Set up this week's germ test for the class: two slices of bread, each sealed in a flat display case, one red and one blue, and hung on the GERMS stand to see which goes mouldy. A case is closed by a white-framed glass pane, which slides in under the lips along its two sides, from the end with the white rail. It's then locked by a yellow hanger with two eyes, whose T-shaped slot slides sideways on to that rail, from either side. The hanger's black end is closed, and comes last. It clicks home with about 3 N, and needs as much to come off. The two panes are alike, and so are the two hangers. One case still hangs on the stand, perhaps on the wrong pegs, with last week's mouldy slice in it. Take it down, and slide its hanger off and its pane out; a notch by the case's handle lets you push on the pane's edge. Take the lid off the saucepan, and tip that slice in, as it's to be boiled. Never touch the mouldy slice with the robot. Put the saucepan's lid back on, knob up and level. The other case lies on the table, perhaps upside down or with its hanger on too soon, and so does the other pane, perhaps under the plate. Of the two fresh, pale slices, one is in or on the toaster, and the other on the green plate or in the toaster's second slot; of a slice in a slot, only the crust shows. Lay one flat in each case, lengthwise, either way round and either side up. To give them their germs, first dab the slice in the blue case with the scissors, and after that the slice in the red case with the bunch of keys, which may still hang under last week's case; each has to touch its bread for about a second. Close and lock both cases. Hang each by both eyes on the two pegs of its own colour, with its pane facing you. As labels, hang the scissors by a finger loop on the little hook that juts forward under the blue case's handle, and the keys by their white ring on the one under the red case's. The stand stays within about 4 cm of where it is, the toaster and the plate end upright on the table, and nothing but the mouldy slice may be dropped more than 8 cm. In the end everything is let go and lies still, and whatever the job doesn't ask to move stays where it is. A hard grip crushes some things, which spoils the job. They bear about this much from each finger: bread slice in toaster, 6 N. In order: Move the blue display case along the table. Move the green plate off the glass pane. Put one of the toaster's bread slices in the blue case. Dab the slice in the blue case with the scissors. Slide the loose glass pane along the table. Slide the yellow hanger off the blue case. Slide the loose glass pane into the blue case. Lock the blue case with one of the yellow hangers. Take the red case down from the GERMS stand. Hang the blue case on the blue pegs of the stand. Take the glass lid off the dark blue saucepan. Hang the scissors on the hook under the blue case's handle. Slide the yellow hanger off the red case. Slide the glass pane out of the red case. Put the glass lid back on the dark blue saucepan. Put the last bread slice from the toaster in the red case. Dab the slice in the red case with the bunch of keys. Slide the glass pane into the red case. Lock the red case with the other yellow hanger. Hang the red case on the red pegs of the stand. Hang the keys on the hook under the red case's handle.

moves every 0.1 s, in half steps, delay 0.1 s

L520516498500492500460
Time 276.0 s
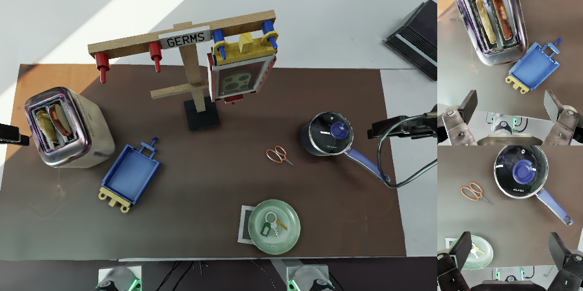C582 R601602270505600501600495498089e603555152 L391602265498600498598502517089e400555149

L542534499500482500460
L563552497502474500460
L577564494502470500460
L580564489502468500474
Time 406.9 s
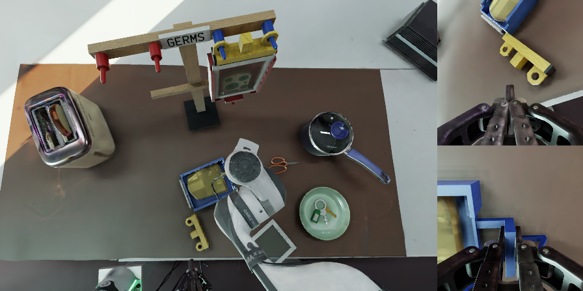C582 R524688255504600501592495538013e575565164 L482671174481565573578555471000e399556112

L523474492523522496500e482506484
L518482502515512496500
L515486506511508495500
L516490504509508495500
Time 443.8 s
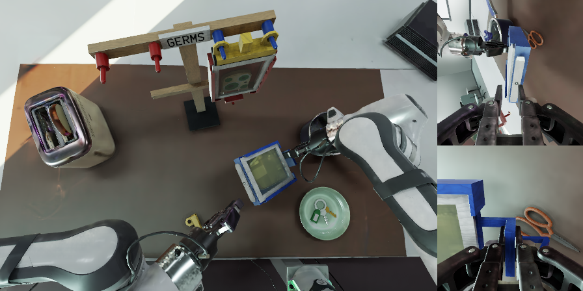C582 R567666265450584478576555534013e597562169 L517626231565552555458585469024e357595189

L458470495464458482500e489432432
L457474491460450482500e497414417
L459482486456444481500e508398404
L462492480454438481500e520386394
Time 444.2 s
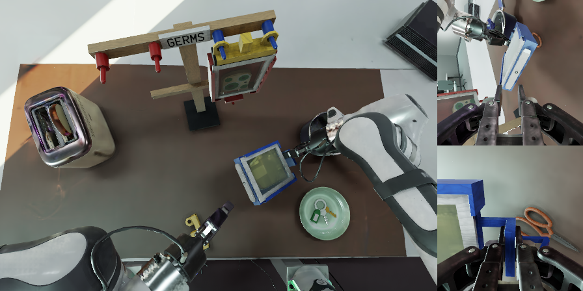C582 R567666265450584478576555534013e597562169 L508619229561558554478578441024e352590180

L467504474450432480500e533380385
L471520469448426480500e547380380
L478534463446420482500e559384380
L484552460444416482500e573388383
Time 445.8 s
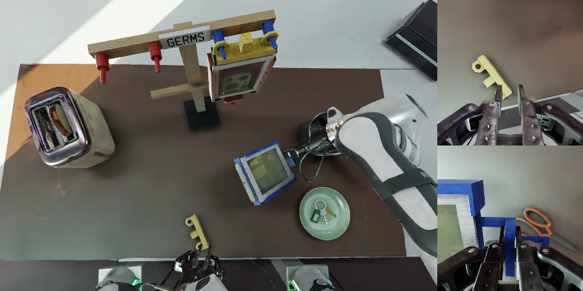C582 R567666265450584478576554534013e596562169 L494655191510598518599492491024e382556134

L498612466469418509500e600486505
L499600472473428509500e591490512
L500588478477438510500e581492515
L502574486483448508500e570494518
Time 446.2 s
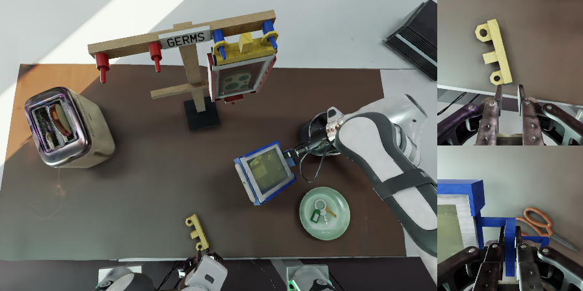C582 R567666265450584478576554534013e596562169 L493665185504600506597495522024e390554132

L503560494487460507500e558496518
L506546503493472505500e548498517
L505538507495480506500
L507534509497482506500
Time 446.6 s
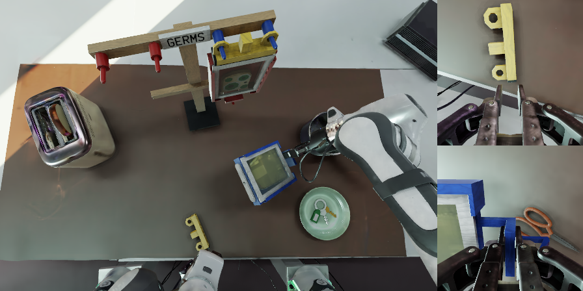C582 R567666265450584478576554534013e596562169 L492670182502600501594498535024e394554132

L507534509497484506500
L507534509497486506500
L507532509498488504500
L509526509498492504500
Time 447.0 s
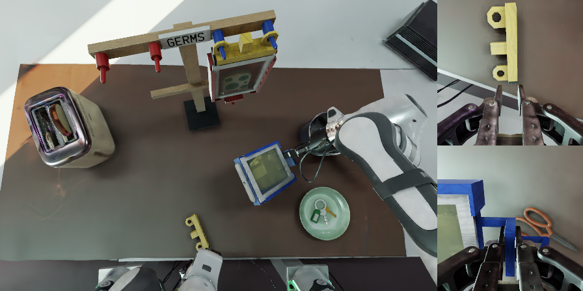C582 R567666265450584478576554534013e596562169 L492671182501600501592499539024e395554132

L511516509
L509508507
L508500503
L502496500
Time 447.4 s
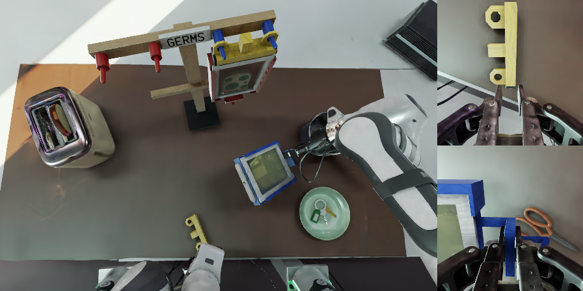C582 R567666265450584478576554534013e596562169 L493674184499600500591501542024e399553134

L498496498
L496496498
L496496498
L496496498
L496496498
L496496498
L496496498
L496496498
L496496498
R494504499498500496490e496500502 L496498498
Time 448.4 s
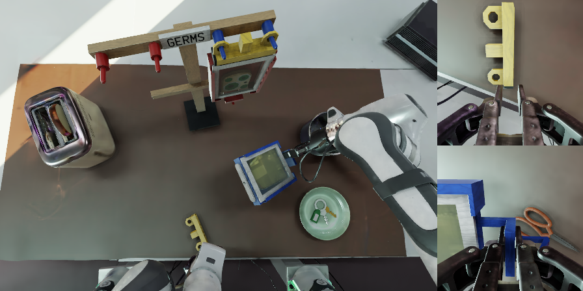C582 R567666265450584478576554534013e596562169 L494674184499600500591501542024e400553135

R480514496497500488490e490502501 L494500495
R459528491496502477490e478502498 L494502495
R431540490500504464490e466502496 L494502495
R406550494505504454490e454504493 L494502497
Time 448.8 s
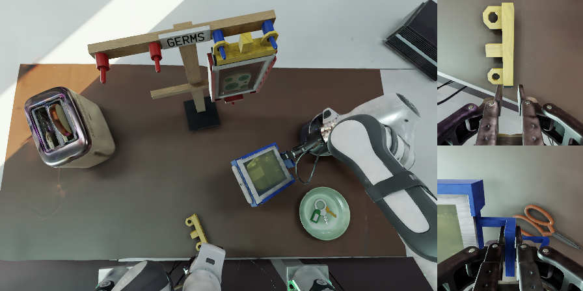C582 R565668264456587476580550534013e594562169 L493674184500600500591500542024e399553134

R384554491511504451490e447504488 L496502498
R371552488519504454490e445504484
R365546485527504459490e448502480
R369536484530502467490e454500477
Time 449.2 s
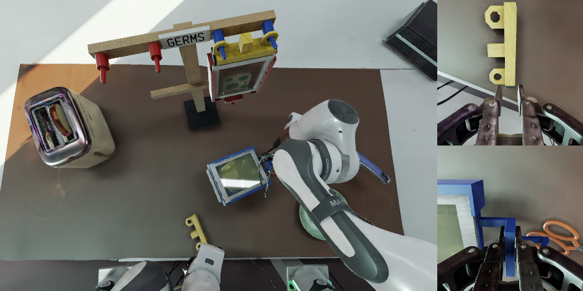C582 R547675262480596480590526535013e587563168 L493674184499600500591501542024e399553134

R379524481531502475490e464498476
R399514485528502485490e474498479
R433508491521502492490e486496482
R466504498514502500490e497496490
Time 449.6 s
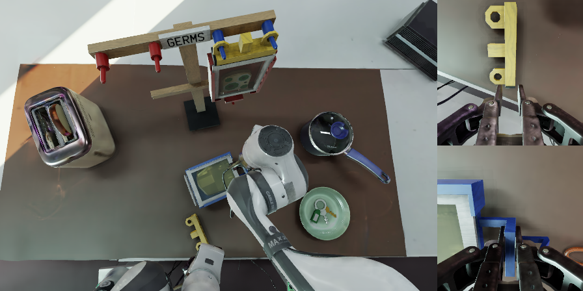C582 R528679258495600492592507538013e580564165 L493674184499600500591501542024e399553134

R491502505510502501490
R501500510508502503490
R501500508508502503490
R499500508508502503490
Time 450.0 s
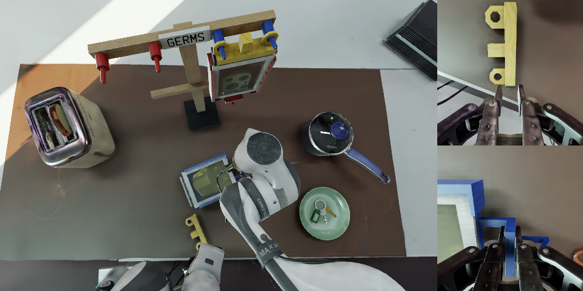C582 R526679258497600495592505538013e579564164 L493674184499600500591501542024e399553134

R499500508508502503490
hold
hold
R498496496
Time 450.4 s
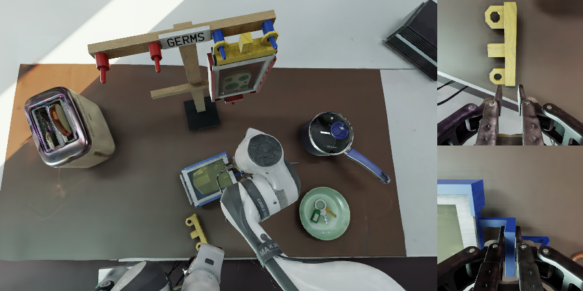C582 R526680259496600497592505538013e579564164 L493674184499600500591501542024e399553134

R499494494
R501492494
R501492494
R502494496
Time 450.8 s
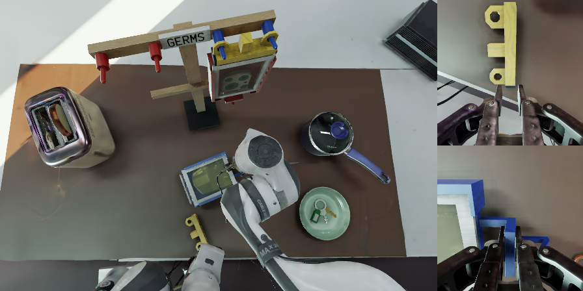C582 R525680259496600498593505538013e579564164 L493674183499600500591501541024e399553134

R502496496
hold
hold
hold
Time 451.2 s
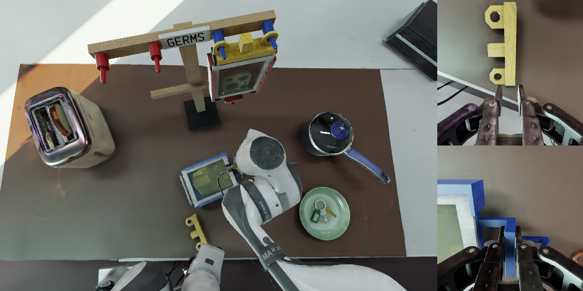C582 R526679258495600498593505538013e580563164 L493674183499600500591501541024e399553134

hold
R498516502
R498528502
R498530502
R497536506
R497536508
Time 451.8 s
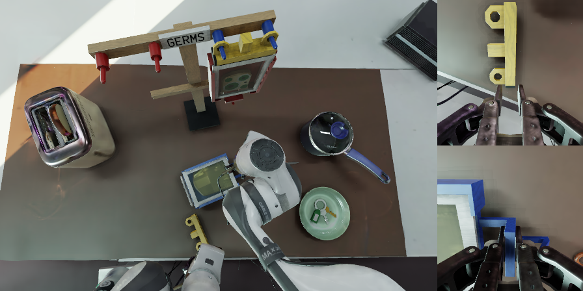C582 R526681257495600498592505538013e580563164 L493674183499600500591501541024e399553134

R495536511
R495532511
R493530513500500498490
R493530513500500496490
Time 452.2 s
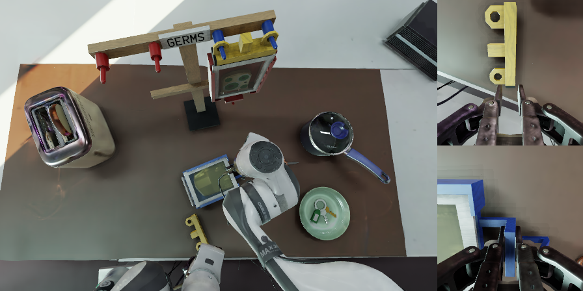C582 R527684257496600498593505538013e579564164 L493674183500600500591501542024e399553134

R491530513501500494490
R491530513503500492490
R491526513503500494490
R490522515
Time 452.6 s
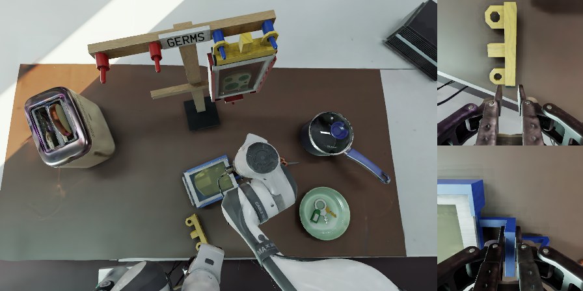C582 R527686257498600498593503538013e578564165 L493674184500600500591501542024e399553134

R491518513
R491516513
R491516513
R491516513
R491516513
R493516513
R495512511
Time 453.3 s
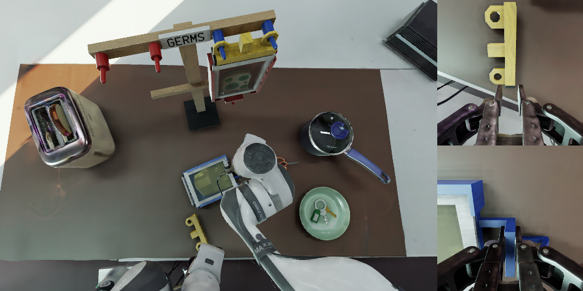C582 R526687257498600499593502538012e577565165 L493674184500600500591500542024e399553134

R499508508
R502504504
R504504500
R504502498
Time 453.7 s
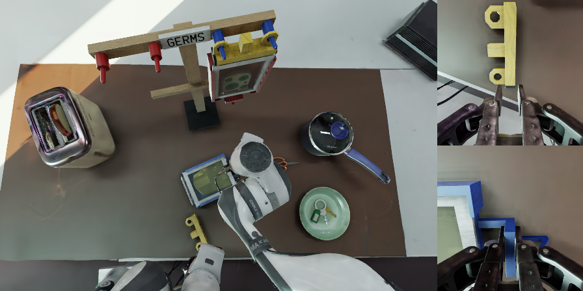C582 R525688258499600500593501538012e576566166 L493674184500600500591500542024e399553134

R504502498
R504502498
R504502498
R504502498
R504502498
R504502498
R504502498
R504502498 L502518500500500500510
R504502498 L502532500500498500510
R504502498 L500538500500498500510
R504502498 L498546500
R504502498 L498546500
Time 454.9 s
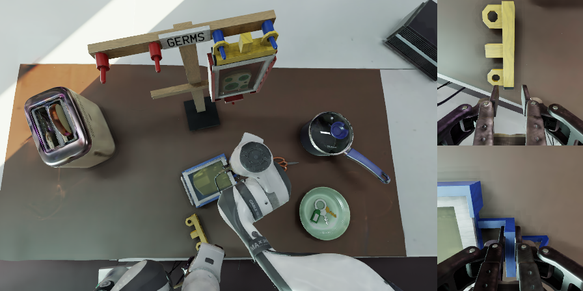C582 R525688259499600500593501538012e576566166 L493676184501600500591499542034e400553135

R504502498 L498544500
R504502498 L498536498
R504502498 L498532498
R504502498 L498530498
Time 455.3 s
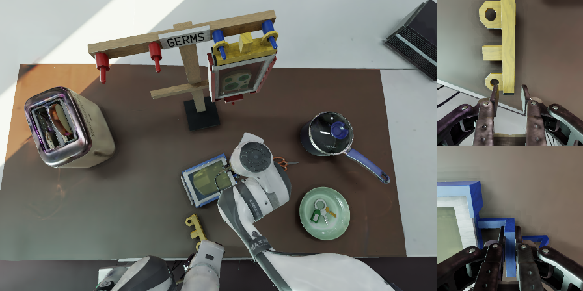C582 R525688259499600500593501537012e576566166 L493680184500600500591499542034e402553136

R502502498 L498532498
R502502498 L496534498
R502502498 L496532498
R502502498 L496526498
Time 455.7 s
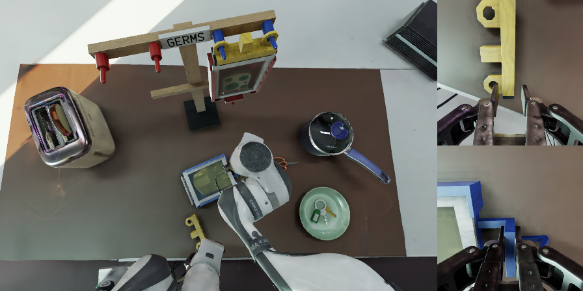C582 R525688259499600500593501537012e576566166 L493682184501600500591499542034e404553137

L498520498
L498516498
L498514498
L498514498
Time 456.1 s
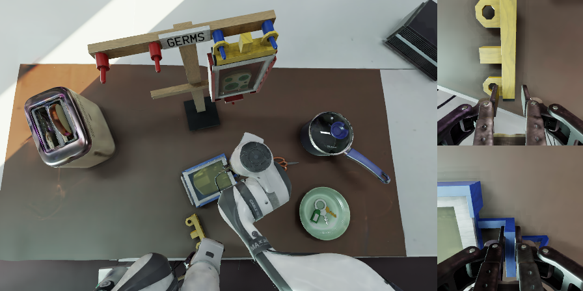C582 R525688259499600500593501537012e576566166 L493684184500600500591500542034e405554137

L498510498
L498506500
hold
hold
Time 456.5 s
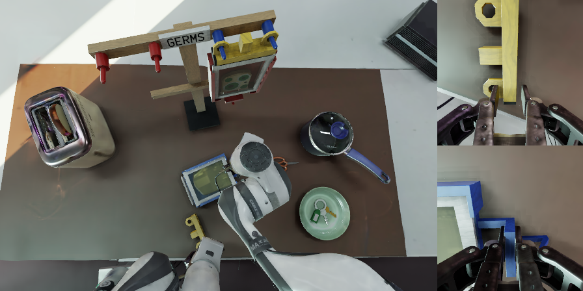C582 R525688259499600500593501537012e576566166 L493685184500600500591500542034e406554138

hold
hold
hold
hold
L500498500500500500466
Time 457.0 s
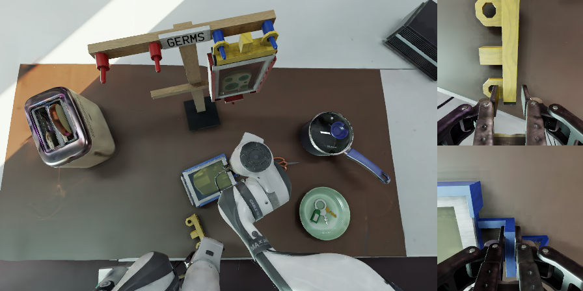C582 R525688259499600500593501537012e576566166 L493685184500600500591500542034e406554138

L500498500500500500466
L500498500500500500467
L500498500500500500483
L500498500500500500483
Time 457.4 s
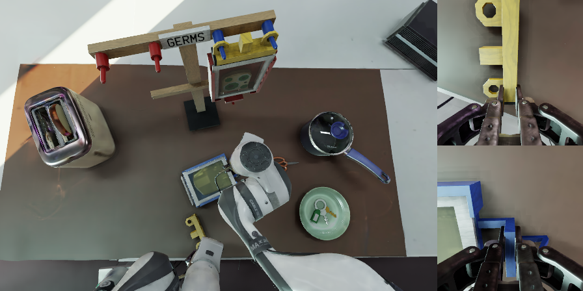C582 R525688259499600500593501537012e576566166 L493685184500600500591500542018e406554137

L500498500500500500483
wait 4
L500466500
L500436500
L499434510
L496442518
L493462523498500500490
L489480525
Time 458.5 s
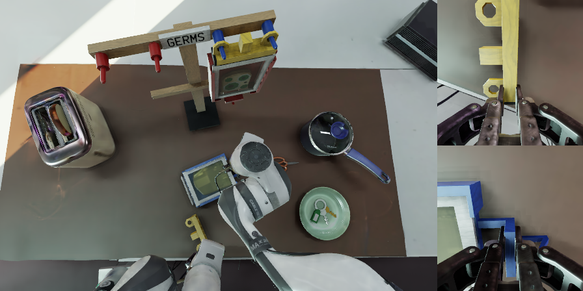C582 R525688259499600500593501537012e576566166 L494678185501600500590499543018e402553136

L489488523496502502490
L491488523
L494488521496504502490
L496488522496504502490
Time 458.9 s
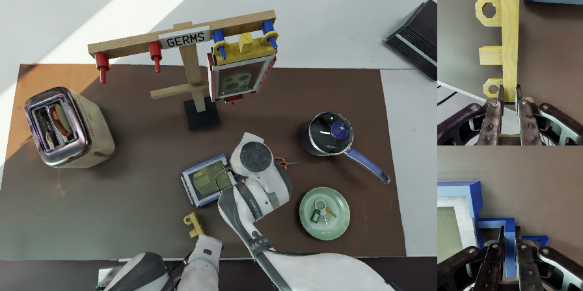C582 R525688259499600500593501537012e576566166 L493676188501600500590499545018e401553136

L496492516496504502490
L497494512496504502490
L497496508496506502490
L497496506498506504490
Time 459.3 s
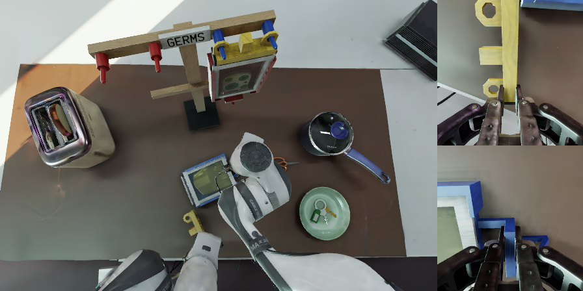C582 R525688259499600500593501537012e576566166 L493676190502600499589499545018e401553136

L497496506498506504490
L497496506498504504490
L499498506
L500500504
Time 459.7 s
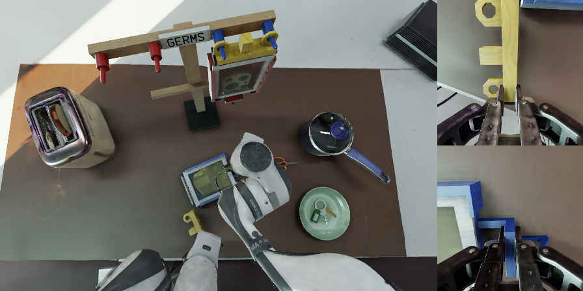C582 R525688259499600500593501537012e576566166 L492675190501600498590500544018e401553136

L502504502
L502504500
L502506500
L502504500
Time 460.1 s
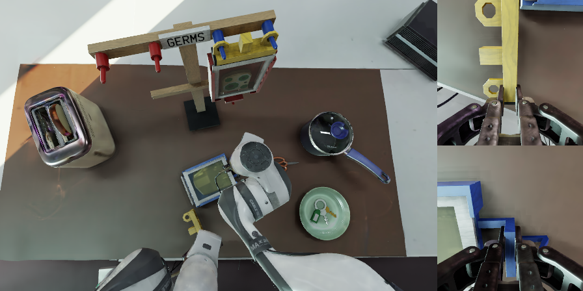C582 R525688259499600500593501537012e576566166 L492675190501600498590500543018e401553137

hold
hold
hold
hold
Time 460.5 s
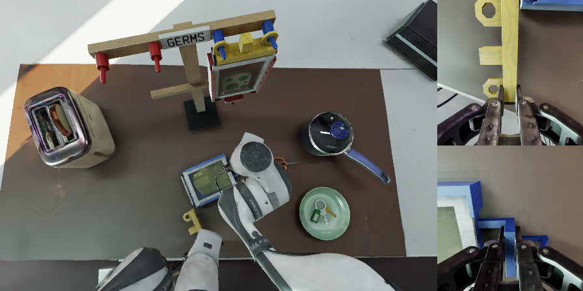C582 R525688259499600500593501537012e576566166 L492675190500600497590501543018e403553137

hold
L500516498
L500534498498502498490
L502546498
L502554500
L500550504502500500490
L497542506
